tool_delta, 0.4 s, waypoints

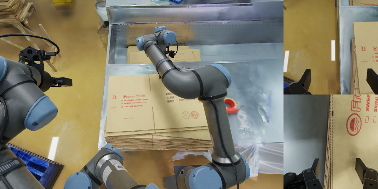R 130 888 657, 4 82 -57, 7 -58 -81, 61. L -340 529 348, -3 88 47, 100 0 5, 87. Camera 1047, 0 87 50, 100 0 0

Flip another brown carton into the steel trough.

R500504504501500500499 L500500500500500500501
